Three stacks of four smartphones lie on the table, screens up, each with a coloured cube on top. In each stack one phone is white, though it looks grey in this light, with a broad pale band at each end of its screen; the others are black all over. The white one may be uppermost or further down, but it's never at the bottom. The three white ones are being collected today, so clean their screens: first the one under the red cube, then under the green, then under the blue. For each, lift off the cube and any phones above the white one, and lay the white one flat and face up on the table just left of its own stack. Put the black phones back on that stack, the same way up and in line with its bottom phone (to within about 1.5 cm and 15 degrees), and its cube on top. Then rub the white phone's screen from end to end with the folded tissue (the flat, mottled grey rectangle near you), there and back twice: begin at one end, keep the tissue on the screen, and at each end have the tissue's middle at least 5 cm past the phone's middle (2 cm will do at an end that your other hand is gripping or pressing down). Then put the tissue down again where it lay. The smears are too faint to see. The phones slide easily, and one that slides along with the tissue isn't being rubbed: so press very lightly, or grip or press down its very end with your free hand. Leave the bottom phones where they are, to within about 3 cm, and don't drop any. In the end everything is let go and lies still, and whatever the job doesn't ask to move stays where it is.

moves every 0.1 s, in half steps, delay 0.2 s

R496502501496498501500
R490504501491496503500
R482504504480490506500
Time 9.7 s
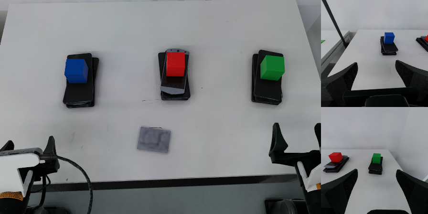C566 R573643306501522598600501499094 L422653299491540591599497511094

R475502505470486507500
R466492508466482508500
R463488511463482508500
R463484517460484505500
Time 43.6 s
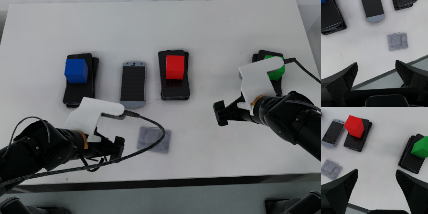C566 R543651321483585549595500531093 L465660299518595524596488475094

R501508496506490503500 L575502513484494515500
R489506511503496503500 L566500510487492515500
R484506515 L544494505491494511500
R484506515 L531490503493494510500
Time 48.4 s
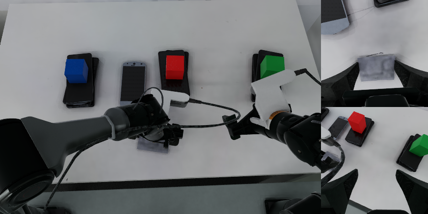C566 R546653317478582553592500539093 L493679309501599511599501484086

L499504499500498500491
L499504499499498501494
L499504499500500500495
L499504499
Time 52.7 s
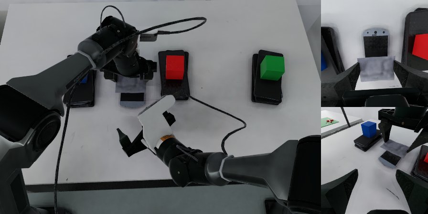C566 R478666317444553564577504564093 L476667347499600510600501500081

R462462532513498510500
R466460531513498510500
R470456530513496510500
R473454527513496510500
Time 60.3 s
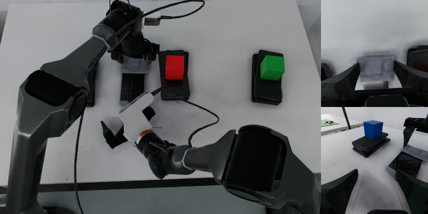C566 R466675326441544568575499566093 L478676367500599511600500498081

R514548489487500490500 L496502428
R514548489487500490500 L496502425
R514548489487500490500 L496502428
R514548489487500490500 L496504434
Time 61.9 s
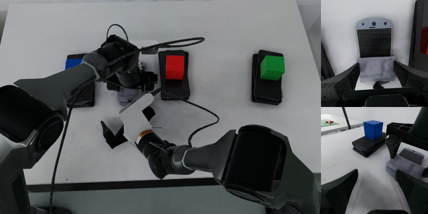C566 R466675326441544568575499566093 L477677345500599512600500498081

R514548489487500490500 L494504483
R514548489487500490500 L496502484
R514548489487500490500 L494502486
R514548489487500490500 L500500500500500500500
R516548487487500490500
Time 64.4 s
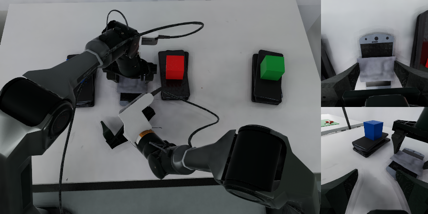C566 R466675326441544568575499566093 L476677353499600507600501497082

R516548487487500490500 L498486572
R516548487486500491500 L497486568
R516548487486500491500 L495488558506500500500
R516548487486502491500 L495488549507500499500
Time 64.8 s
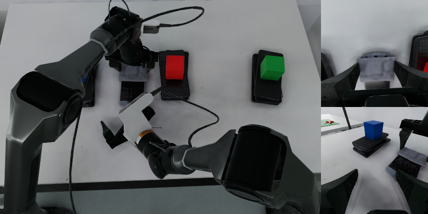C566 R466675326441544568575499566093 L477677361499600507600501497081

R516548487487502490500 L494488537507498499500
R516546487487500490500 L494490528507498499500
R516546487487500490500 L496492516507498499500
R516546487487502490500 L494494506509498497500
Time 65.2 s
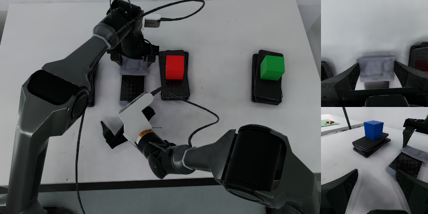C566 R466675326441544567575499566093 L478677367498600506600502497081

R516546487487502490500 L494496489509498497500
R516546487487500490500 L495498475507498499500
R516544487486500491500 L493500462
R516546487486502491500 L497500452
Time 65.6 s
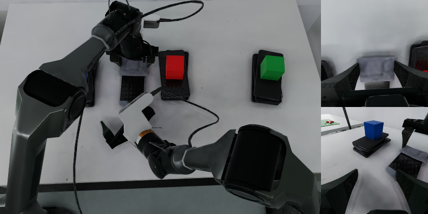C566 R466675326441544568575499566093 L477677366499600508600501497081

R516546487486502491500 L499500448
R516546487486502491500 L500502446
R516546487486502491500 L500500449
R516546487486502491500 L499500456
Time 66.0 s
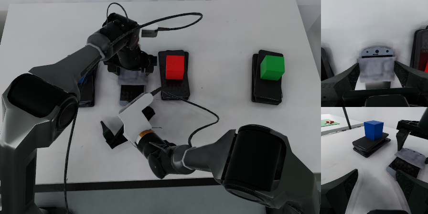C566 R466675326441544568575499566093 L476677357499600509600501499081

R516546487486502491500 L500500466
R516546487486500491500 L499500473
R516546487486502491500 L499504479
R516546487486502491500 L499504482
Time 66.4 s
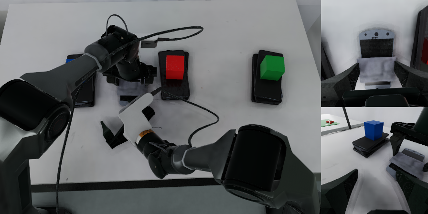C566 R466675326441544568575499566093 L476677349499600509600501499081

R516546487486502491500 L499504484
R516544487486502491500 L499502487
R516546487487502490500 L499502487
R516546487487502490500 L499502487
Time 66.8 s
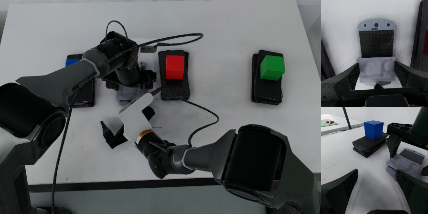C566 R466675326441544567575499566093 L476677346500600509600501499082

R516546487486500491500 L497502489
R516546487486500491500 L499502493
R517546489486502491500 L499504493
R517546489486502491500 L500504494
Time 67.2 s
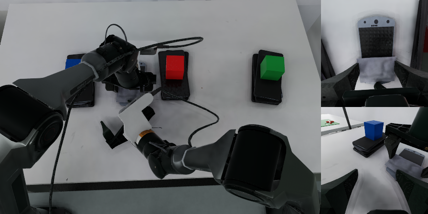C566 R466675326441544567575499566093 L476677344500599511600500499082

R517546489486502491500 L500504494
R517546489487502490500 L500504494
R517546489486502491500 L500504494
R517546489486502491500 L500500500
R517546489487502490500
R517546489486502491500
R517546489487502490500
R517546489486502491500
R517546489487502490500
R517544489486502491500
R517546489486502491500
R517546489486502491500
R517546489486502491500
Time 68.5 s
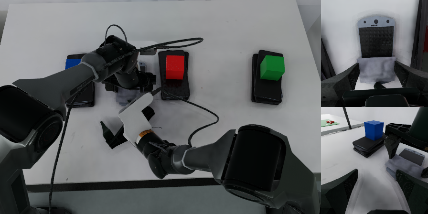C566 R466675326441544567575499566093 L476677344500599511600500498082

R517546489487502490500
R517546489486502491500
R514516492490502493500 L501488507
R511486494494502497500 L504476516501500499500
R509470497496502499500 L506470520
R518434485499502504500 L505446525
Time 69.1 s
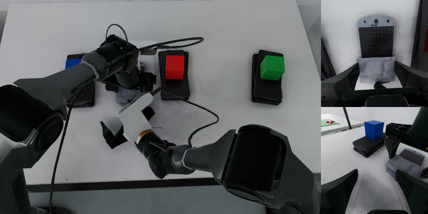C566 R466675326441545567574499567093 L476677344499600510600501499082

R526400472503500509500 L505424534507502496500
R534384480503502514500 L505436531509502494500
R537386495501502516500 L504454527510500493500
R544400507497504514500 L503470523510500493500
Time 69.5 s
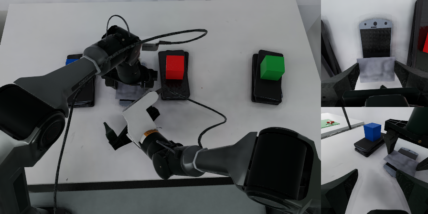C566 R470668323441548566575502566093 L476672344497600506600504497082

R549412527496506513500 L504472524511498492500
R553422540493508513500 L504472527511498492500
R556428548493508513500 L504472527513498490500
R539448534496506510500 L503476523510500493500
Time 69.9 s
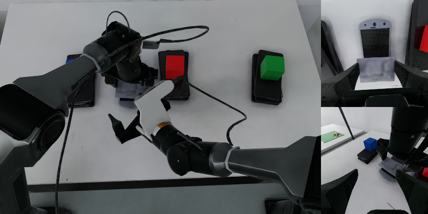C566 R475654322439546565576510564093 L476671344496600505600504497082

R538452536496504507500 L503482517509500494500
R544452541494504506500 L504492513506500497500
R555446553493506507500 L504496507
R538452541497504506500 L501500504
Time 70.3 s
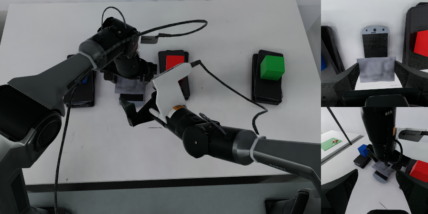C566 R484646329440547565578519559093 L476668347499600508600501497082

R539456540497506506500
R548460546494506503500
R560456556491508503500
R544462541496506501500
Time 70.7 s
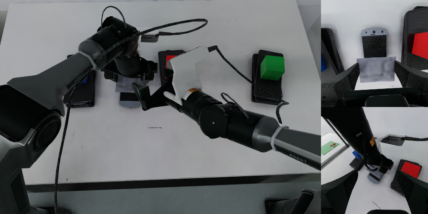C566 R492642335441549564580524555093 L477668347499600510600501497082

R546468538494508500500 L506502489
R556472540493508499500 L509502477500502500500
R570472549490510496500 L512504469
R551474537493508496500 L510504473
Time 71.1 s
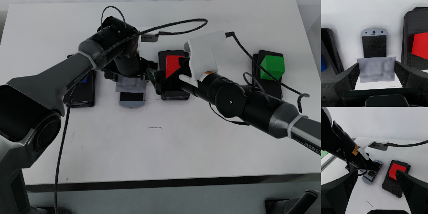C566 R500638342444553564582527550093 L477667347500600510600501498082

R555480533490510496500 L517506458500504500500
R563486533489512494500 L523508444499506501500
R576486540487514493500 L529508429499506501500
R556484531492510497500 L522508448
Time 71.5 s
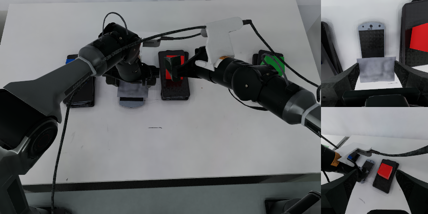C566 R511637348450560562586527544093 L479667342501599510600500497082

R558490527489512494500 L522508445500506503500
R563496527486512491500 L522510436500506503500
R579502532482516490500 L526512424500508503500
R558502524487512493500 L520512444500506503500
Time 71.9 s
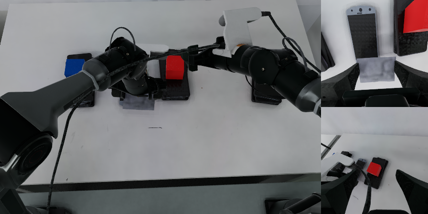C566 R521637352456567560590526536093 L483667333501599510600499494082

R559508520484512493500 L520514444500506503500
R564510519483514491500 L522516436499506504500
R576514520479518490500 L526518424499508504500
R582516518477518489500 L523538427499508504500
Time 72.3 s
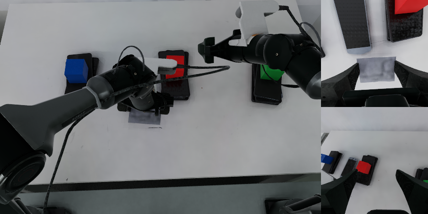C566 R533638355465575557593523527093 L488668323502599511600499491082

R583520513475520489500 L520558435499508504500
R576518509476518490500 L514566449499508504500
R578520505475518489500 L507556468499506504500
R579522501473518487500 L499548482500504506500
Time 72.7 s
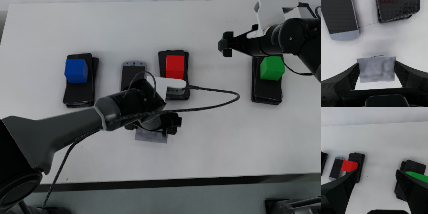C566 R545641357475582551597519516093 L492671313503599511599498488082

R569520499476516490500 L493540490499502507500
R568520495475516489500 L492532491499502507500
R564520493476516490500 L492528491497502508500
R559518492476516490500 L492524491497502508500
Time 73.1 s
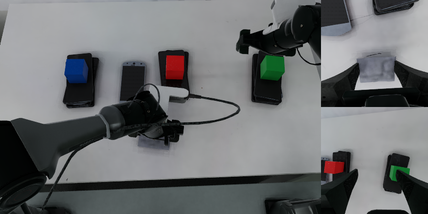C566 R559645358488591540599512502093 L494676310504599512599497487082

R542514492482512493500 L492524491497504508500
R535512490483508494500 L492522491496504507500
R531510489484508496500 L492522491496504507500
R530510487484508496500 L492518494497504506500
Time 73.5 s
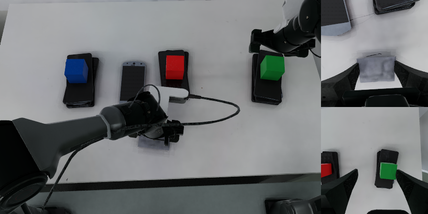C566 R568648358496595532600507493093 L494676310504599512599498487082

R527508487484506496500 L494512494
R523506486487506496500 L497506497
R521506487487504496500
R520506486489504497500
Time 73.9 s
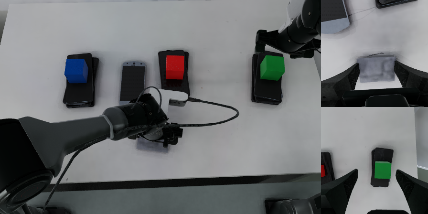C566 R572649358500596526599503488093 L493679310502599511599500486082

R521506487487504499500
R517504486489504497500
R510502487490502499500
R506500489493502499500
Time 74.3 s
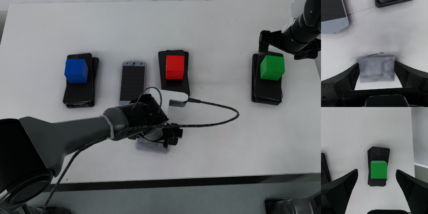C566 R574650357502597524599501486093 L493679309502599511599500485082

R503500489493500501500
R504500487494500500500
R503500486494500500500
R501500490
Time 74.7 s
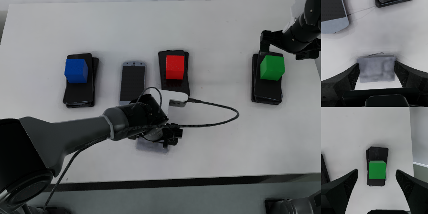C566 R576650357503597522599500484093 L493679309502599511599500485082

R500498492
R500498494
hold
hold
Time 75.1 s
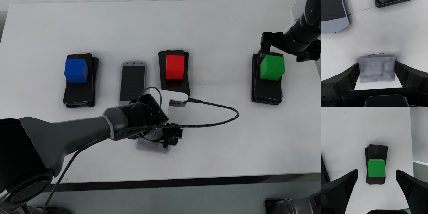C566 R576651356503598520599500484093 L493679309502599511599500485082

hold
R500522503503496500495 L500500500500498500514
R501548507503494500495 L500500500500498500512
R501564507503494500490 L500500500500500500508
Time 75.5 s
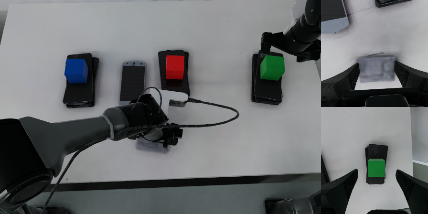C566 R576651356503598519599500485092 L493679309502599511599500485084

R500570508503498500490
R499558507503500500492 L497480500
R499544507 L497460500
R500526506501500501490 L472448503510504499500
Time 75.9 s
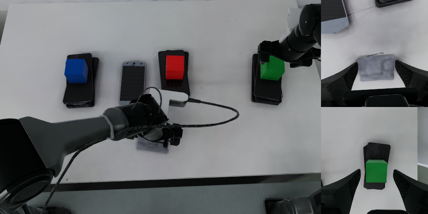C566 R576659356503598520599500487080 L493679309502599511599500485093

R499516504501502501490 L449438508518506496500
R500512503500502500490 L443446508521508496500
R497510503500500500490 L436454512523508494500
R497510503500500500490 L431458515524510493500
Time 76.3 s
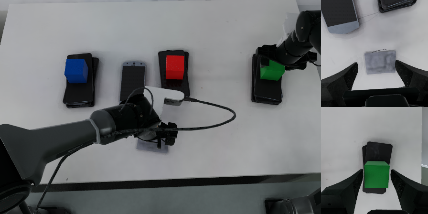C566 R576662356503598521599500487067 L488672309502599515599500483093

R497510503500502500490 L433462515524510493500
R497508503500500500490 L432462517527510493500
R499506501500500500490 L431462518527512493500
R499502501500500500490 L436464518525512495500
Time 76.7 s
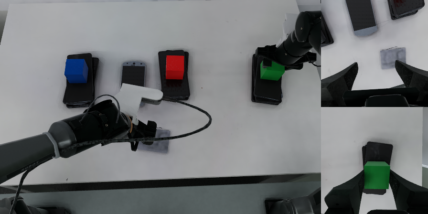C566 R576663356503598521599500487052 L476666310506596527598500479093

R499502501500500500490 L435464519525512495500
R500502500500500500490 L436464518525512495500
R500502500500500500495 L440466517525512495500
R500502500500500500495 L465476515517510494500
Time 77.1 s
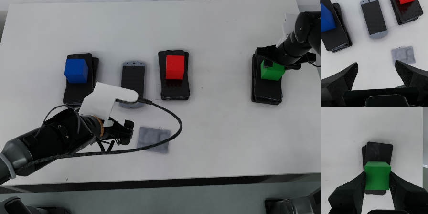C566 R576663356503598521599500487048 L466661311510593537597500475093

R500502500500500500495 L474480514514508494500
R500502500500500500505 L479482515514506494500
L479482515516506493500
L483482517513506493500
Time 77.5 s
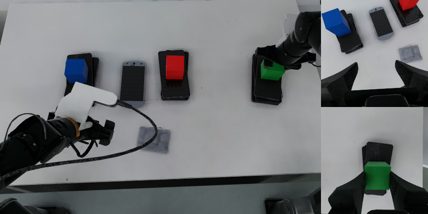C566 R576663356503598521599500487048 L455656312513588545595502469093

L489484517511506494500
L493484518511504494500
L494486517511502494500
L496484518510502493500
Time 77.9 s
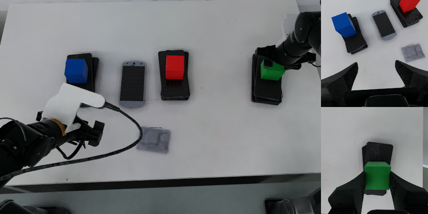C566 R576663356503598521599500487048 L451655312515586549594502467093

L494484520510502493500
L497486520510502493500
L501488518509500494500
L507490518509498494500
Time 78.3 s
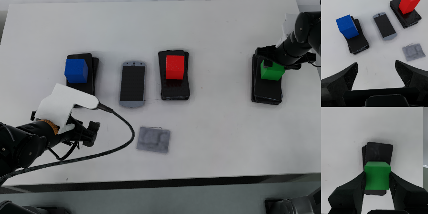C566 R576663356503598521599500487048 L448654312517585550594502465093

L508490520506498494500
L508492520506498494500
L508492520507498496500
L507492518504498496500
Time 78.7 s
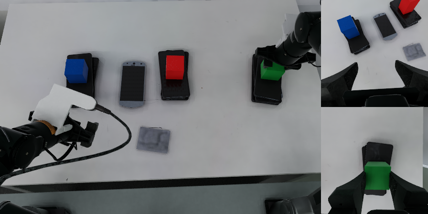C566 R576663356503598521599500487048 L448653312518584551593502464093

L504496513
L503498509
L503496506
L501496504
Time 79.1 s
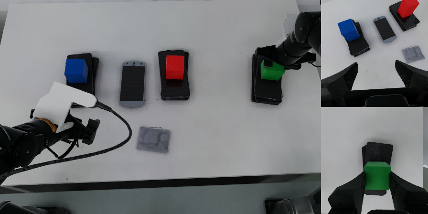C566 R576663356503598521599500487048 L449653314519583553594501465093

hold
hold
hold
hold
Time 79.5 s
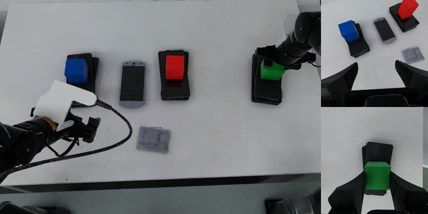C566 R576663356503598521599500487048 L449652314519583553594501465093

R503476503
R504450507
R514442531
R527442552503500500500
R534454562
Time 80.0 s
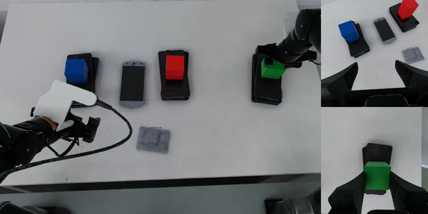C566 R577661358503598521599500487048 L449652314519582553594501465093

R538462567
R538464570
R538462570503498500500
R538472570506498500500
